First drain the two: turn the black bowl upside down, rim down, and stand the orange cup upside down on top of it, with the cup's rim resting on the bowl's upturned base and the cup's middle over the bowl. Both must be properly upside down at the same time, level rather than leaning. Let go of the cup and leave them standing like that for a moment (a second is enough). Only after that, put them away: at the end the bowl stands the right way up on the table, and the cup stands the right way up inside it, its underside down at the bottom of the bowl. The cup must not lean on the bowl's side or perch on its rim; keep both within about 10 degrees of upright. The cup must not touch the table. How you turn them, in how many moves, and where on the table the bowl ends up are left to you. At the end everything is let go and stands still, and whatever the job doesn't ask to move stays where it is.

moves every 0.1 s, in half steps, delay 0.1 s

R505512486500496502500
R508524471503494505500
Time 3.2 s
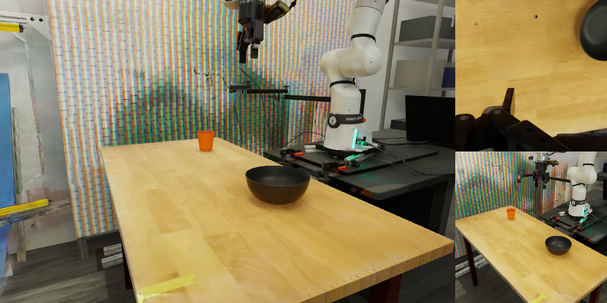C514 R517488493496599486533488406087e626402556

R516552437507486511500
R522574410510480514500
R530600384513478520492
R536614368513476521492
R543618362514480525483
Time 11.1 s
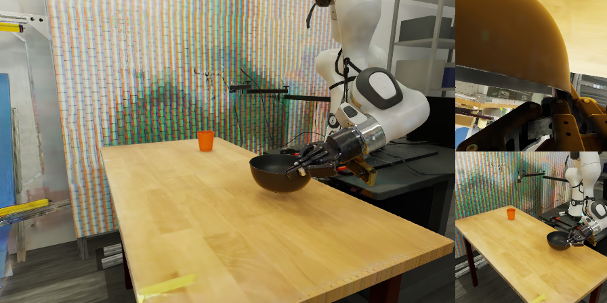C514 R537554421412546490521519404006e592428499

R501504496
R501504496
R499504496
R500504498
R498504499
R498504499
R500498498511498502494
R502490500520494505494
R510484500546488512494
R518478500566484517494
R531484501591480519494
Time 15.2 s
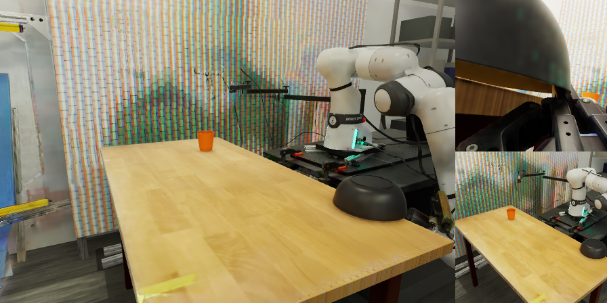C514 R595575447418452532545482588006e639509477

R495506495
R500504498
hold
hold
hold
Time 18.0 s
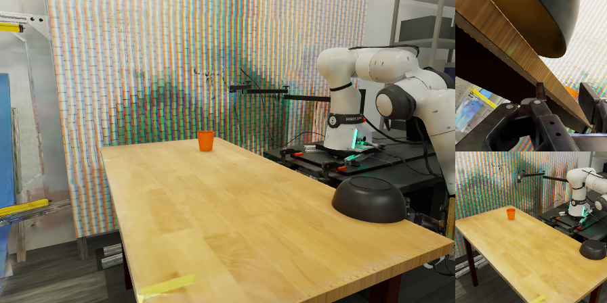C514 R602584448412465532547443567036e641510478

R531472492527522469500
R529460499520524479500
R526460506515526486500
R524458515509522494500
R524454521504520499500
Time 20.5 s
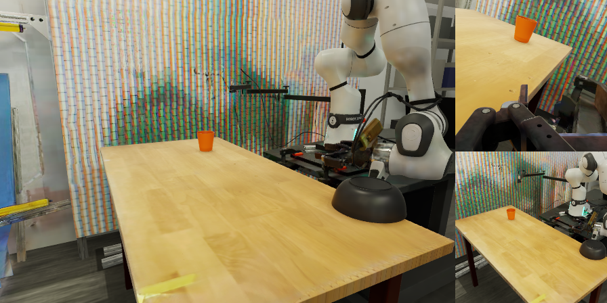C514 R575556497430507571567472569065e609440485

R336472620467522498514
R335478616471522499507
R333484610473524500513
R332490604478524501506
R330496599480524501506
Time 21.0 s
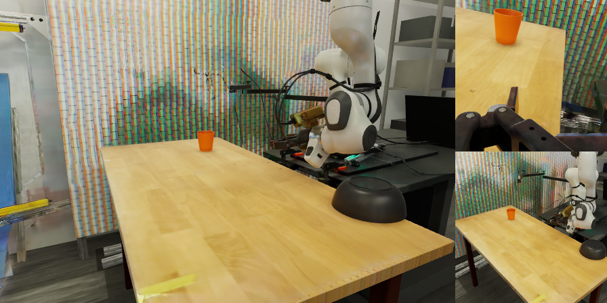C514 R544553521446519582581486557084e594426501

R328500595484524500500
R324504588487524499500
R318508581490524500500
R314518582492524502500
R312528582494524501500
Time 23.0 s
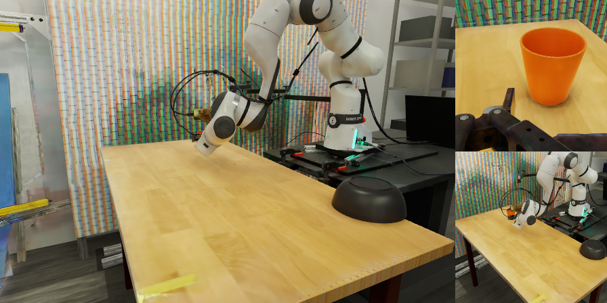C514 R481561562480530593598499521087e560442514

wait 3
R498502509
R496506517
R491518539
R484528560
R478534577
R472536587
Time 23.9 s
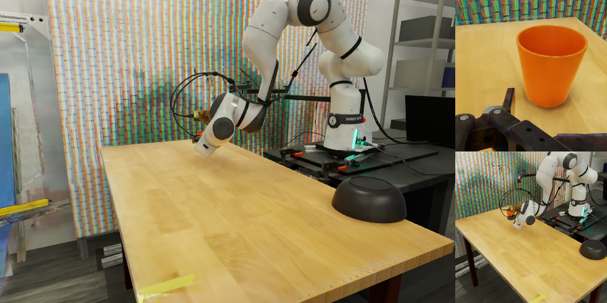C514 R481564566482531593598499520087e559443515

R470530581
R472524573501496504500
R475516551501494506500
R480510536501494506500
R484506518501494506500
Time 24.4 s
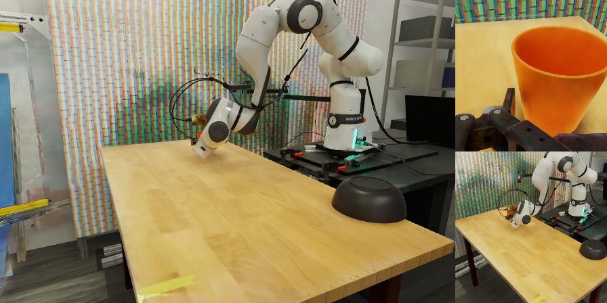C514 R478569579483531594598497519087e554447519

R488502511501496506500
R487500507501496506500
R489500507501496506500
R490500509501496506460
R490500511501496506460
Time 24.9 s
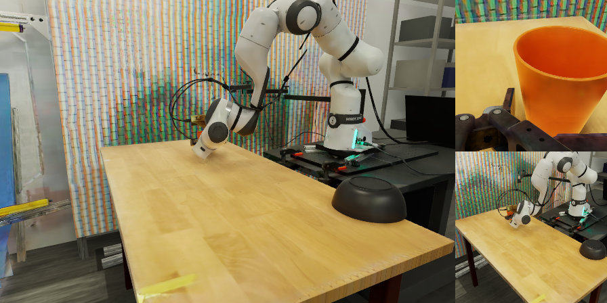C514 R478569580482531593598497519086e554448519

R492500510501496504460
R494502508500498502460
R497502505499498502460
R497502505499498502460
R497502505499498502460
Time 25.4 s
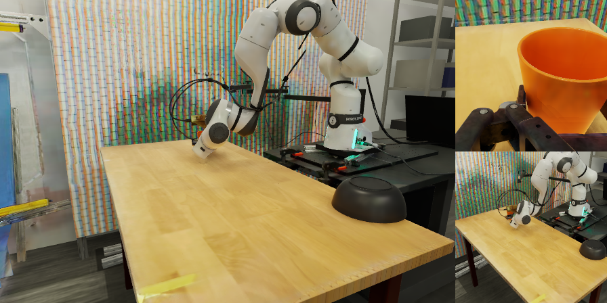C514 R477569581481530593598499521067e554448519

hold
R502494501
R504486499
R506472499
R505458497
R505450497
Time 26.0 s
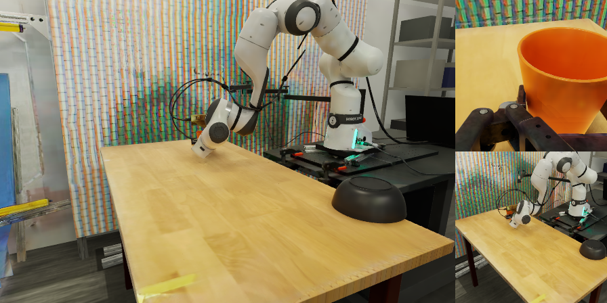C514 R476569582480530593598500521067e554448520

R509446494
R513454495
R515464494
R517472496
R516476496502500493490
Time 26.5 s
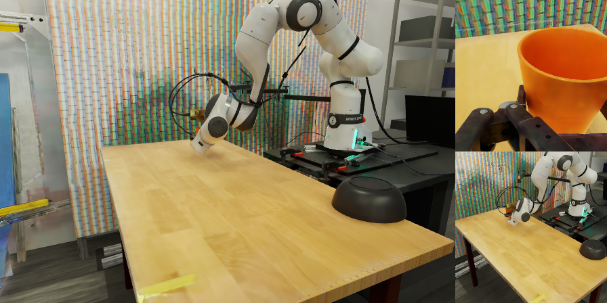C514 R475565581479530593598502521067e555445521

R515476494502500493490
R513476495503500495490
R511478495
R512480497
R508486498
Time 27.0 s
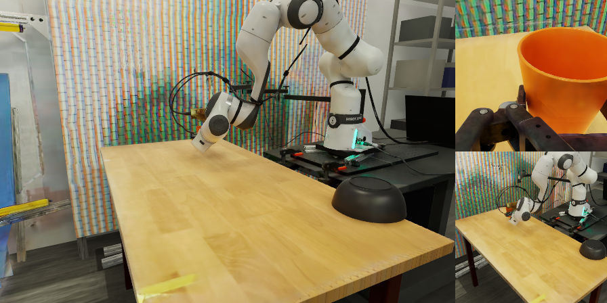C514 R476563581479530593598501522067e556443521

R506494501
hold
hold
R498504500
R498504500
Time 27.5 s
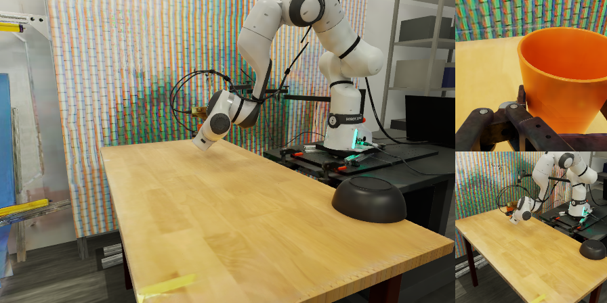C514 R477561581480530593598500521067e557442521

R498504500
R498504500
R498504500
R498504499
R498504499
R498504499
R496504499
R496504499
R501492487498498511490
R506482474497498521490
R522462439490496546490
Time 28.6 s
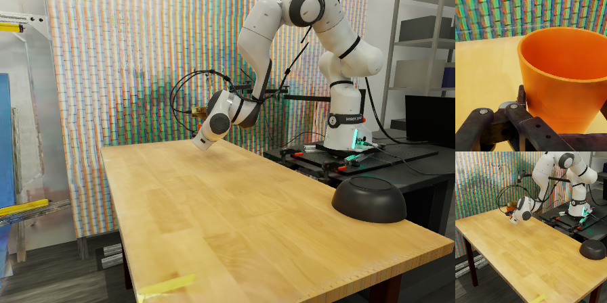C514 R477561580480530593598501521067e558441520

R538446411483492566490
R562432374471490583490
R579424351461486596490
R591422340450486599490
R596426337442486598490
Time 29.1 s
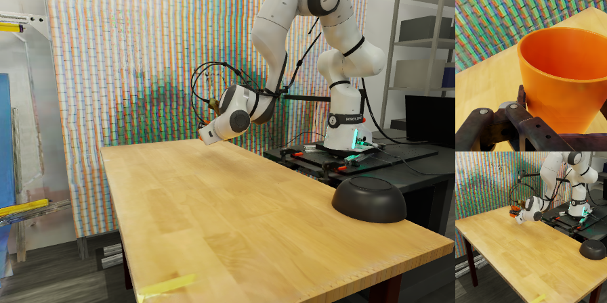C514 R482555559463529589586546521067e568434514

R601432338432486593490
R600436342427486590490
R600438344424488584490
R601440346421488581490
R601442346417488574490
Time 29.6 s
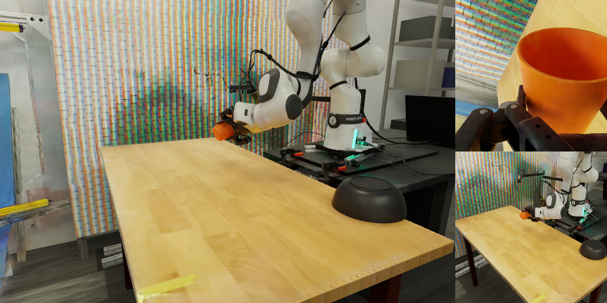C514 R498545526440533573544590495067e587420513

R601444348416488570490
R602446350415490566490
R604448351416490561490
R606452353417490555490
R611456356418490551490
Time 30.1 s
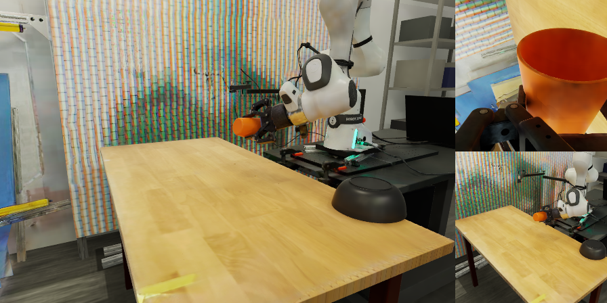C514 R517538494421536551506586449067e601413516

R615462361419492548490
R619468364421492546490
R623476363426492543490
R623482361430490542490
R625496363438490542490
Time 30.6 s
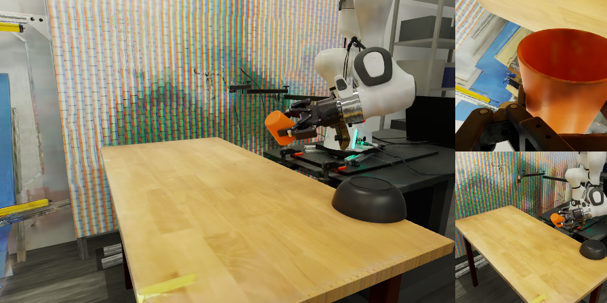C514 R539531466409530528490550414067e612413513

R628508364445490544490
R628524372453490544490e545592378
R627534379460492547490e551612368
R616546394470494546490
R609552406476496547490
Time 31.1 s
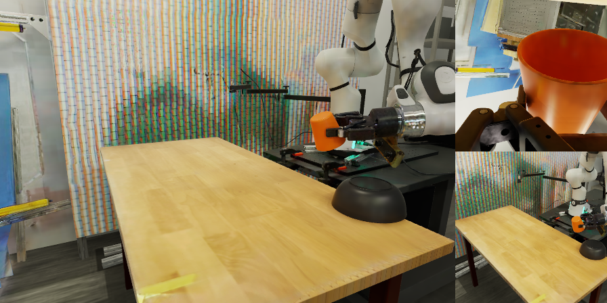C514 R564530442401510513489518402067e622424498

R596558421485500547490
R586558432488502546490
R569558446490504544490
R553554456489506542490
R534542469490506535490e556630460
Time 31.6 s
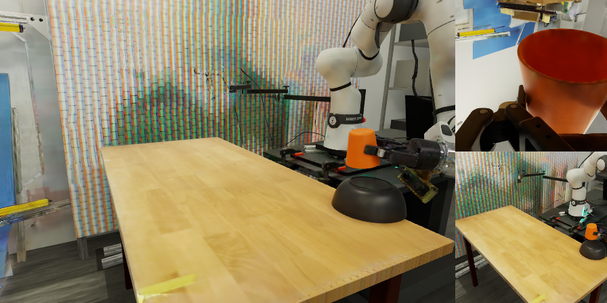C514 R582538430402483511488508401067e634447481

R521534476490504527490e548604476
R512518483490502517490
R507506486492502510490
R503498489493500506490
R500496492495500503490
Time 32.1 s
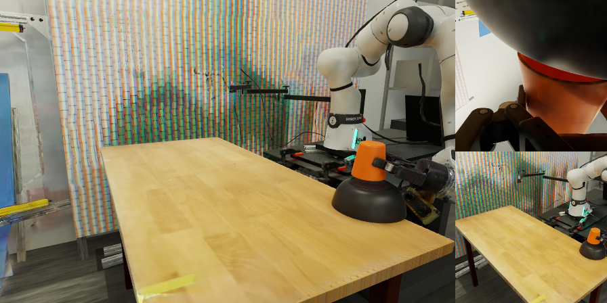C514 R586544428405471513485504401067e641463476

R499496494
R499496496
hold
hold
hold
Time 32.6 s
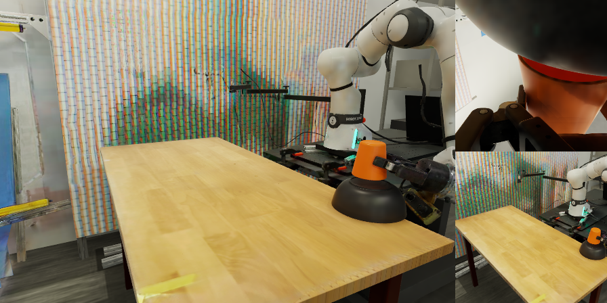C514 R586543427406470514484502401067e641464476

hold
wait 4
R501502498
R502506500
R506512499
R508518498
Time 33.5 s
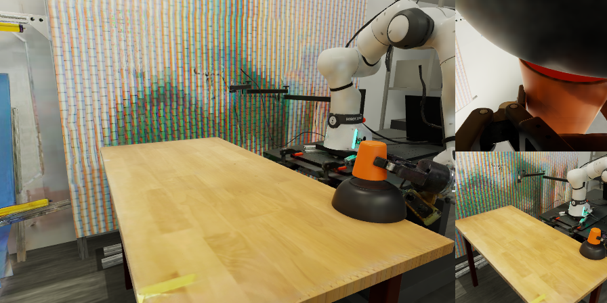C514 R586543427406470514485501401067e641465476

R508522498
R508524498e521522501
R506520501e521518503
R504518499
R501516498
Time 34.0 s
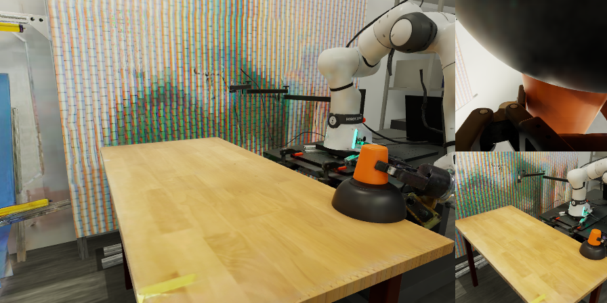C514 R587546427406468514485501401067e643467476

R497514497
R495512497499500494490
R495510497499502494490
R495512497499500494490
R496510499
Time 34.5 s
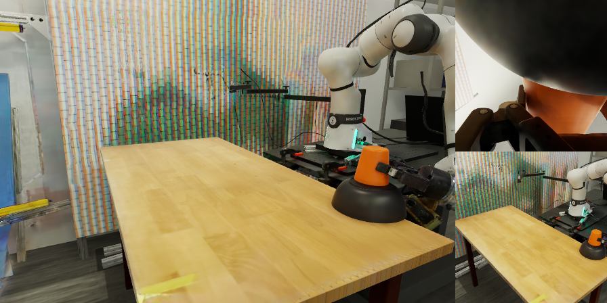C514 R588547427406468514485501401067e645469476

R498506499
hold
hold
R498502500501500498520
R498502500501500498520
